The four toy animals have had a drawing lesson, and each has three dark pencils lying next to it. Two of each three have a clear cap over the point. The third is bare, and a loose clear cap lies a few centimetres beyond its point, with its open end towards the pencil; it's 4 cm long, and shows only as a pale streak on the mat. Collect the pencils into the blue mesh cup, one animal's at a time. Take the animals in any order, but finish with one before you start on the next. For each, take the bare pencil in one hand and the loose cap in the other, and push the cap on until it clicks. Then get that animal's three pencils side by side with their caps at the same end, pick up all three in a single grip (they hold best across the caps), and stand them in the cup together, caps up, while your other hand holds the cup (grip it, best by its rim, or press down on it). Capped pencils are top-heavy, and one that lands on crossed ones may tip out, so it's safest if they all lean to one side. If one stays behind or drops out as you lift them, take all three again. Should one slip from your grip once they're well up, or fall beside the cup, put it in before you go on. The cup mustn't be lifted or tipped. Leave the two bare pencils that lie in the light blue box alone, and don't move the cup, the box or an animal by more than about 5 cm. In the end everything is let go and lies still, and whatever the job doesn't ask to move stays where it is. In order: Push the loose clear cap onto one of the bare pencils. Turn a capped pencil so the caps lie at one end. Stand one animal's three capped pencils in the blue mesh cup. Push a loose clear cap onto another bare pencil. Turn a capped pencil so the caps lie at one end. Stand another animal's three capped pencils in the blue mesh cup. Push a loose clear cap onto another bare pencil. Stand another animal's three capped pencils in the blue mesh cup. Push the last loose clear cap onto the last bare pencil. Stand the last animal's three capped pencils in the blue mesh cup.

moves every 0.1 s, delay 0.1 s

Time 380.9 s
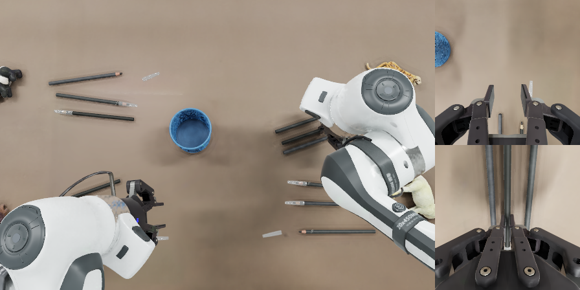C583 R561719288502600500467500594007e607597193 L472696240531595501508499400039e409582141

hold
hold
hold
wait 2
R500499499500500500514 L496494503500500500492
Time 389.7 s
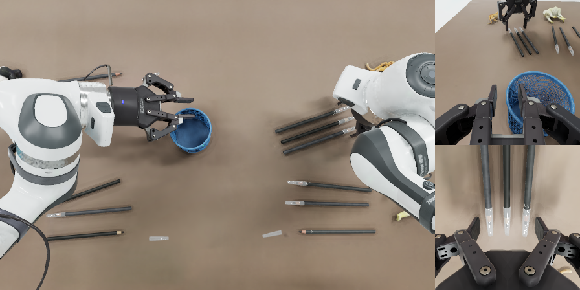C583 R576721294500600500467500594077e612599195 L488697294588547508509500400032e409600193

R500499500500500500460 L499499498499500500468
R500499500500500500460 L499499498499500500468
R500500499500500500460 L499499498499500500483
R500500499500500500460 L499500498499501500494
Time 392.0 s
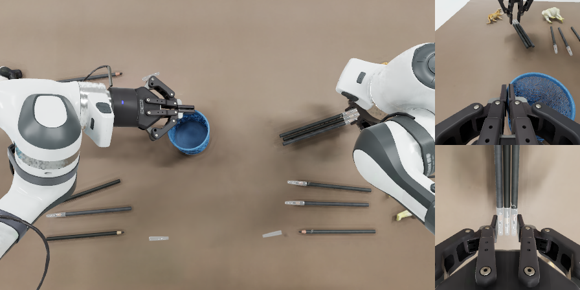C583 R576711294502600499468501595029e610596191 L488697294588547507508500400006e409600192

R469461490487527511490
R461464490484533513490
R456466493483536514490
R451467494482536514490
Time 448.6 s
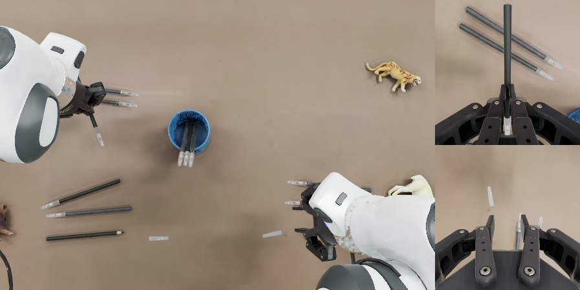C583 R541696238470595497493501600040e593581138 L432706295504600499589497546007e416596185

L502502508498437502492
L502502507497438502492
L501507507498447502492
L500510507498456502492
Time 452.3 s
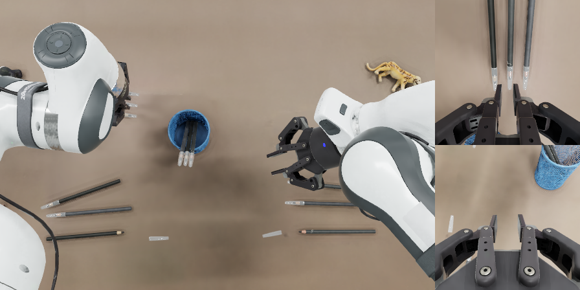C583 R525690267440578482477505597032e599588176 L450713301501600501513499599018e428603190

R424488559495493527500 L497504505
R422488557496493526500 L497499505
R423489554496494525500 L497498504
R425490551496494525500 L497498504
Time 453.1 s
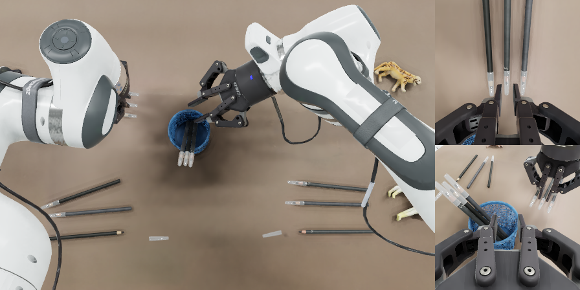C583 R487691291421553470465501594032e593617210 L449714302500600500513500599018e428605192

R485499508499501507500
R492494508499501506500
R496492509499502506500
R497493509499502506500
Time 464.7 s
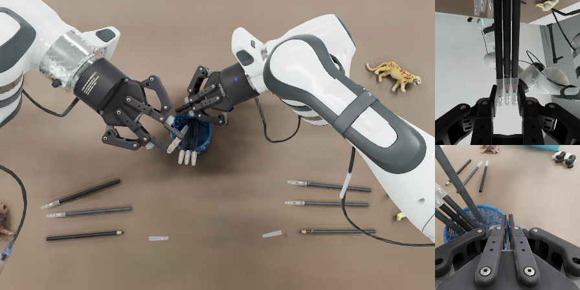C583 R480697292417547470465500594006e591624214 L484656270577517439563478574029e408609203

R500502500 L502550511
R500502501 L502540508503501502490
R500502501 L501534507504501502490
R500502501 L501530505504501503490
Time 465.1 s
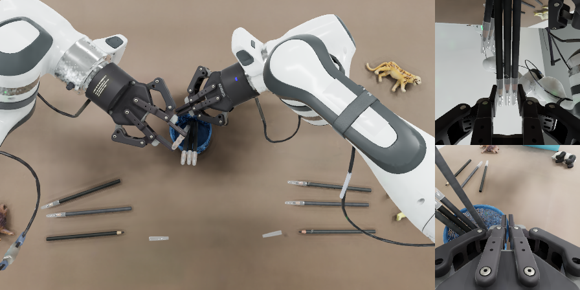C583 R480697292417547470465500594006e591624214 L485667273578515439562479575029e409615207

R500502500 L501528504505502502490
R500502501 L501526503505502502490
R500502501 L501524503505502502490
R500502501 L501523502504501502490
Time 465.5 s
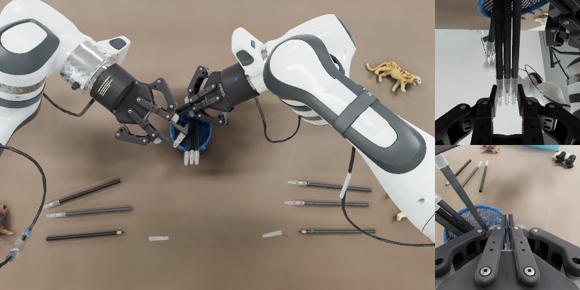C583 R480697292417547470465500594006e591624214 L485673275578516439563479575029e409618209

R500502501 L501519500504501502490
R500502501 L501519499504502503490
R500502501 L501519499504502503490
R500502501 L501520499503502503490
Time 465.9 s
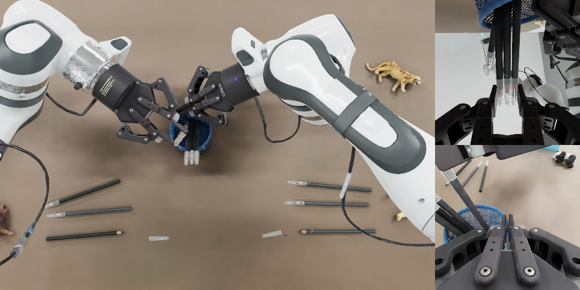C583 R480697292417547470465500594006e591624214 L485675275578516440562479575029e409620210

R500502501 L502520501504501502490
R500502501 L502517501504501502490
R500502501 L502513500504501502490
R500502501 L502510500505502501490
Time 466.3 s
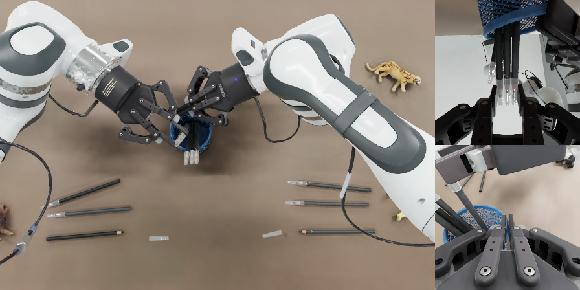C583 R480697292417547470465500594006e591624214 L484679275578516439563480575029e409621211

R500502501 L502508500505502501490
R500502501 L502508499505502501490
R500502501 L502508499505501502490
R500502501 L502506499504501501490
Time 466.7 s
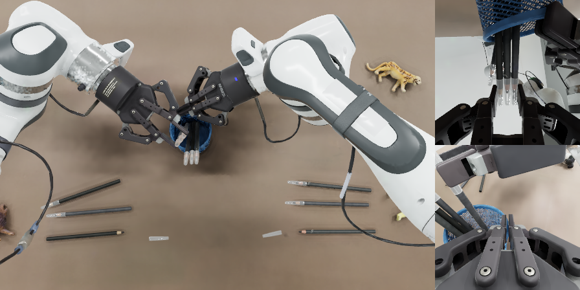C583 R480697292417547470465500594006e591624214 L484679275578516439563479575029e410622211

R500502501 L501506500503500501490
R500502501 L500505501
R500502501 L500505501
R500502501 L500502501501499501521
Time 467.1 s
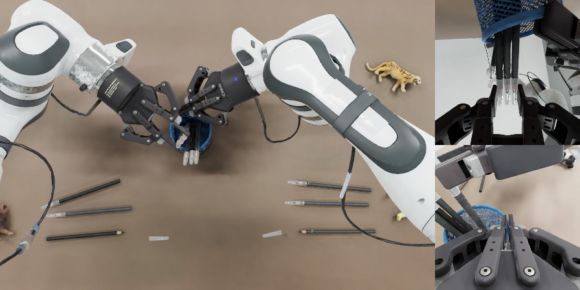C583 R480697292417547470465500594006e591624214 L485680275577518438564478573029e410622211

R500502501 L499500500501499501521
R500502501 L499500500501499501521
R500502501 L499499500500499501516
R500502501 L499496497
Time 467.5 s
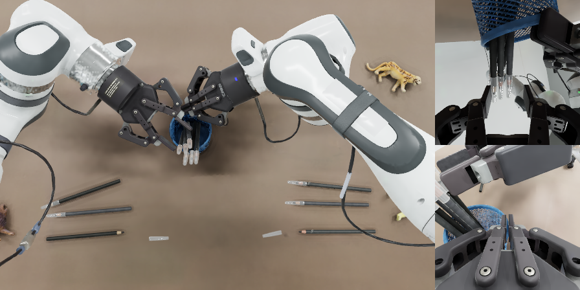C583 R480697292417547470465500594006e591624214 L485681276577520439564477573048e410622211

R500502501 L498495497
R500502501 L498495496
R500502501 L498495496
R500502501 L498495496
R500502501 L498495496
R500502501 L498495496
R500502501 L498495496
R500502501 L498495497
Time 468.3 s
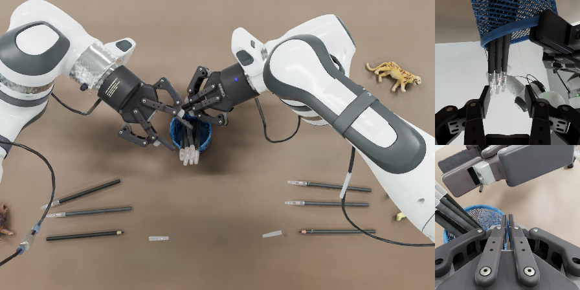C583 R480697292417547470465500594006e591624214 L485681276577520439564477573050e410622211

R500502501 L499496497
R500502501 L499498498
R500502501 L499499499
R500502501
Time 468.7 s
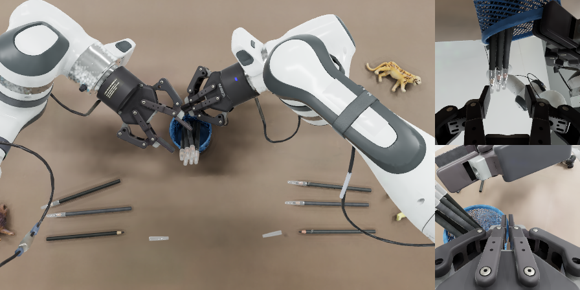C583 R480697292417547470465500594006e591624214 L485680275577520439564477573050e410621211

R500502501
R500502501
R500502501
R500502501
R500502501
R500502501500500499526 L497497504
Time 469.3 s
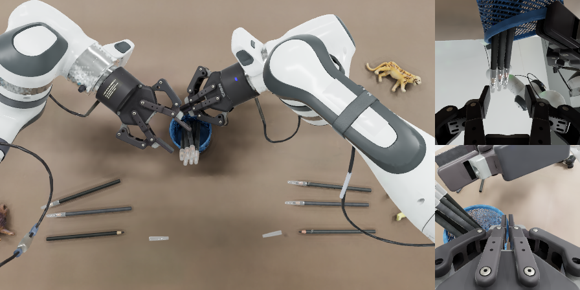C583 R480697292417547470465500594006e591625214 L484680275577519439564478574050e410621211

R500502501500500499526 L494494506
R500502501500500499526 L488490511
R500500501500500499515 L484486515
R500491502 L476482517502501500500
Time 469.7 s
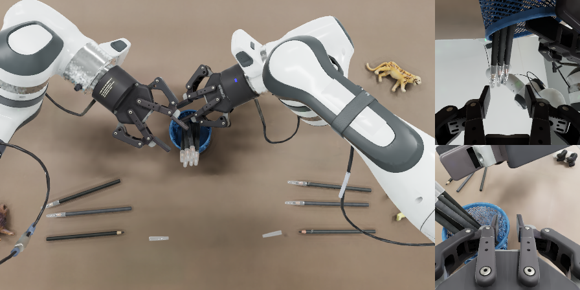C583 R480699292417546469465501594030e591625215 L482679276577519439564479574050e409620211

R500484502 L470479518503501499500
R502477502 L470487502510503499500
R504471501 L472496486516504498500
R515466501497502496500 L476504466522506497500
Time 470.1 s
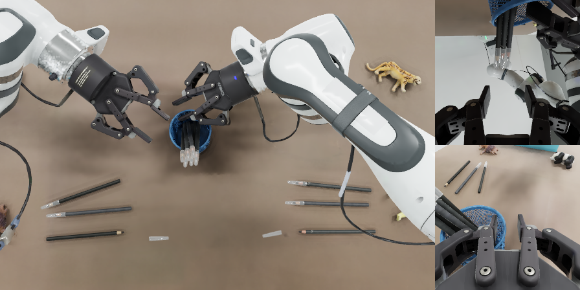C583 R479697293416546470466500594032e591625215 L474673279577520440563475573050e405619210

R526464499494503494500 L478507450525506496500
R547473497484511486500 L480510440528505496500
R565484494474518478500 L481512433530504496500
R581495488465526471500 L483513429533507497500
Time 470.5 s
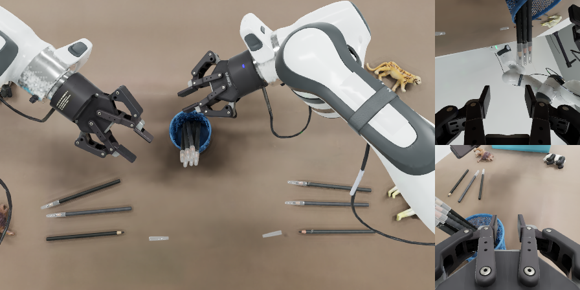C583 R485689296417547472474511596032e593621212 L467674268575530441566457561050e404607200

R590501482460531467500 L486514427536509497500
R592502474459535465500 L491515428538511497500
R590502469459538465500 L494516430540512497500
R586501463461542466500 L500517434541515498500
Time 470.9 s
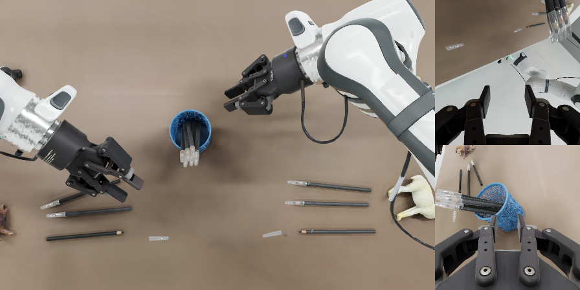C583 R508690296424560476514552584031e597610206 L463678248572546448567437538050e404591179

R583500458462544467500 L505517437542518499500
R580500453464546468500 L513517445542521500500
R577500450466548468500 L519516451543522500500
R572500446469551469500 L527515461542524501500
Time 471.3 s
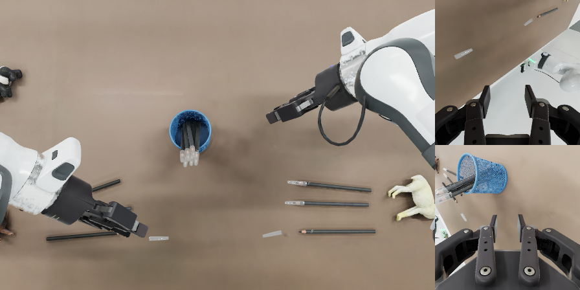C583 R528692290434572479558567546031e599600196 L464682232567560457569428505050e404583158

R567500443472553470500 L532515467541525503500
R563499437475555472500 L541513477540526504500
R561499433477556473500 L548512484540528504500
R558498427480558475500 L557510492538529505500
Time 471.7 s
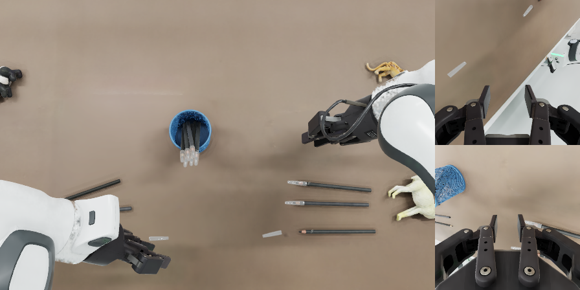C583 R547694278448584484585550484031e600590181 L474688221557576470566436462050e403581140

R556498423482559475500 L564510498537531506500
R551497420486559477500 L572510507534532507500
R548497419489558479500 L580510513532532508500
R542497421492555482500 L586511521528531508500
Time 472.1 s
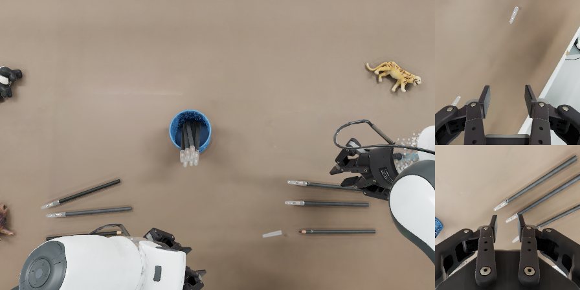C583 R563697257465593490561515422031e602582157 L492692217542590489552466422050e406582135

R538499425494552483500 L592513527524530508500
R534504437497543485500 L585518528518525506500
R531510449499536487500 L578523526514521505500
R525524465501523491500 L561536521507514501500
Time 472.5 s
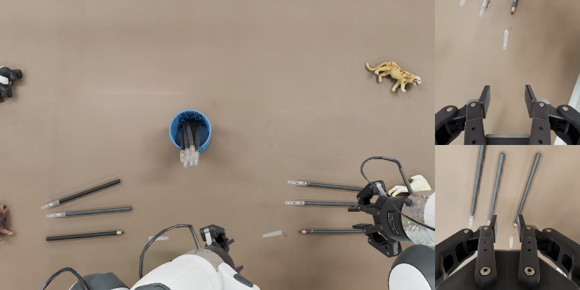C583 R570698237476597495516499401031e601581136 L511695222530595505529496404050e413583146

R521536477502513494500 L547545515503508499500
R517540487502506496500 L534546511500504498500
R512539493501504498500 L527543508500502498500
R506530498 L524531507
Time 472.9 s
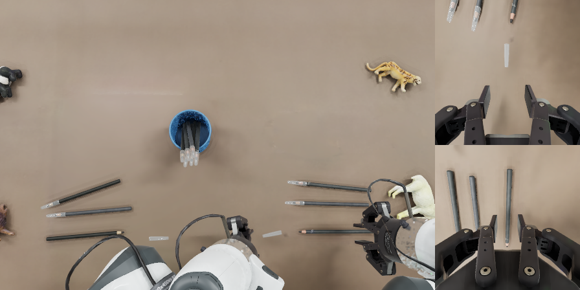C583 R575709230483599499503500400031e600582130 L519708225528596506521500402050e420586160

R502523501 L522522507
R500513502 L520512506
R499505502 L519504506
L519500506
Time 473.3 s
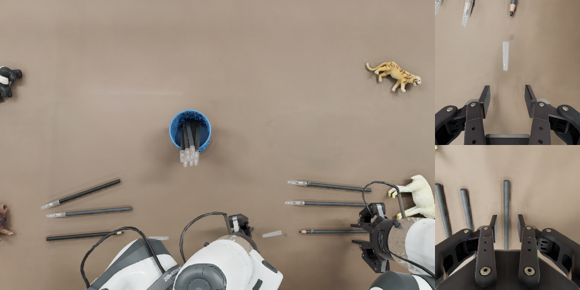C583 R576716229484599498501499400031e600581137 L520716225529596506521499402050e423588166

R499497501 L519499507
R499496502 L519499507
R499496502 L519499507
R500496501 L517501506
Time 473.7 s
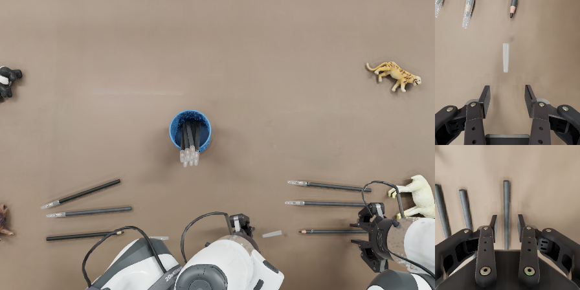C583 R576717229484599498500498400031e600581137 L521716225529596506521500402050e423589166

R501497500 L512502504
R501497500 L507503503
R502497500 L503502502
R502497499
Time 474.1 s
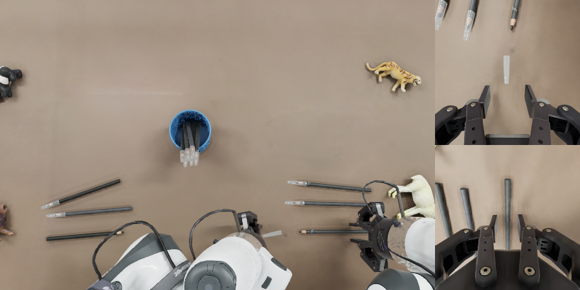C583 R576717230483598499500499400031e600581137 L525716226530595506520500402050e425590169

R502497499 L499498500
R502497499 L498497499
R502498498 L498498499
R502500498 L498498499
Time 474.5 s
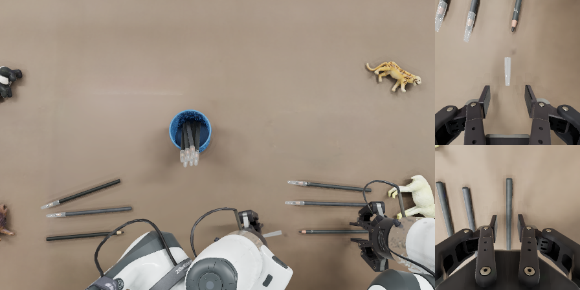C583 R576716230483598500500500400031e600581137 L525716227530595506520500402050e425590170

R502501497 L498498499
R501501497 L498498499
R500501498 L498498499
L498498499
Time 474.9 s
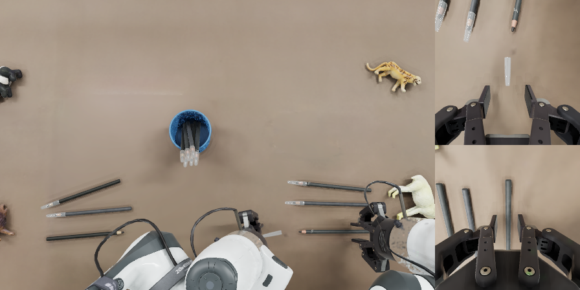C583 R576716230483599500500500400031e600581136 L525716227530595506520500402050e425590170

L498498499
L498498499
L498498499
L497498499
L497498499
L497499498
L497500498
L497501498
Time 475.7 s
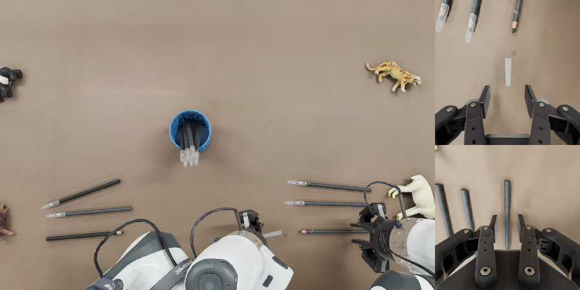C583 R576716230483599500500500400031e600581136 L526716227531595507520500402050e425590169

L497501498
L498501498
hold
hold
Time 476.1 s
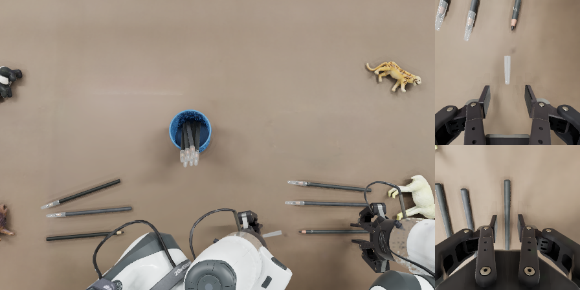C583 R576716230483599500500500400031e600581136 L525716226530595506520500402050e425590169

hold
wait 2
R500500500 L502500500500500500490
R500502500 L504501501500500500490
R500503500 L507502501500500500490
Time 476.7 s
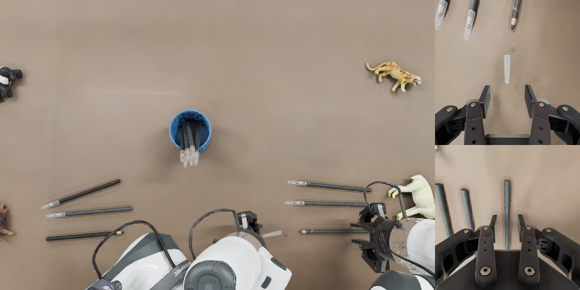C583 R576716230483599500500500400031e600581136 L525716226530595506520500402050e425590169

R500505500 L510504502
R500506500 L510504503
R500508500 L512505505
R500509500 L514506507
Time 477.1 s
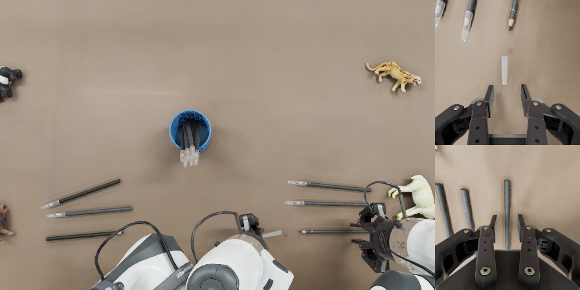C583 R576716230483598500500500400031e600581136 L525716225530595507520501402040e425590169

R500510500 L515507508
R500511501 L517508508
R500512501 L518510509
R500512502 L518512509
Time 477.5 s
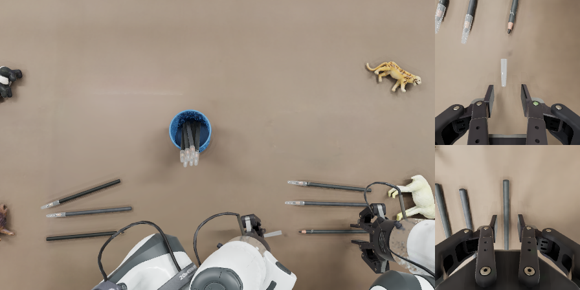C583 R576717229482598499500499400031e600581136 L526715225530595508521501402040e426590169

R500513502 L518514509
R500513502 L517516509
R499514503 L516516509
R499515503 L515516509
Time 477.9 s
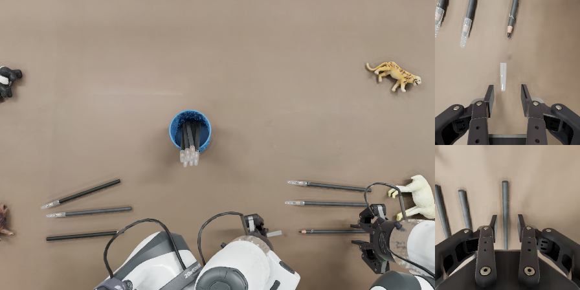C583 R577717229482598500500500400031e600581136 L528716225529595508521501402040e427591170

R499515503 L514515509
R499515503 L513515509
R498514502 L513513509
R498513502 L513512508
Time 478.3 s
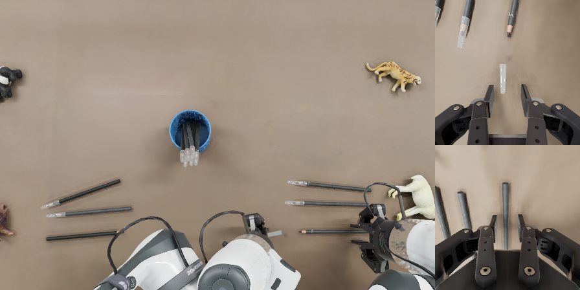C583 R577718229482598500500500400031e600581137 L528718225529595507521501402040e428592171

R498512502 L513510508
R498511503 L513510508
R498511503 L513510509
R498510502 L512510509
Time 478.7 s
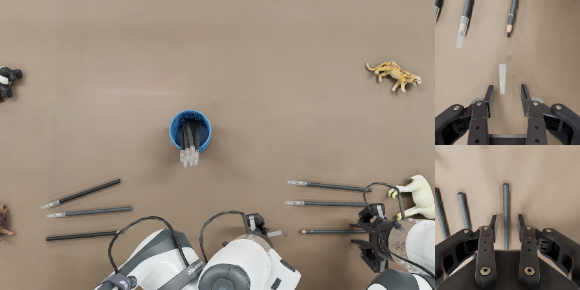C583 R577719229483598500500500400031e600581138 L529718225529595507520501402040e428592171

R498508501 L511510507
R499504501 L508509505
L505507502
L502502500
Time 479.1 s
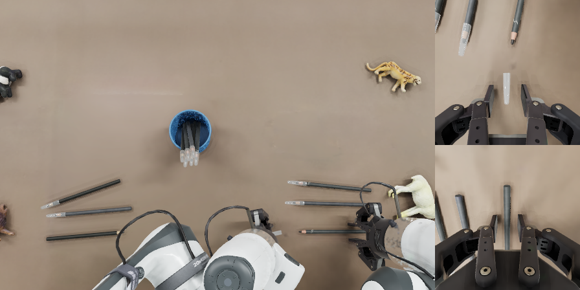C583 R576721230483599500500500400031e600581141 L531721228530595507520500402040e430594174

hold
R500500500 L500500500
hold
hold
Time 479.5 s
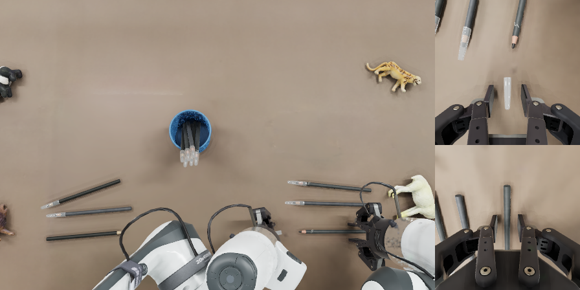C583 R576721230483599500500500400031e600581141 L532721228531595507520500402040e430595175

hold
R500500500500500500468 L500500500500500500460
R500500500500500500468 L500500500500500500460
R500500500500500500469 L499500500500500500460
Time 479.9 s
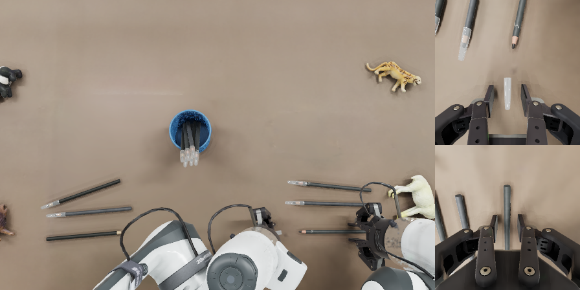C583 R576721230483599500500500400023e600581141 L533721228531595507520501402032e430595175

R501498497500500500484e500500495 L498501499499500500475
R501498497500500500493 L497499499499500500490
R501498497500500500493 L497499499499500500490
R502498497500500500493 L497499499499500500490
R502498497 L497499499
R502498498 L497499499
R502498498 L497499499
R502498498 L497499499
R502498498 L497489499
R502498498 L498480498
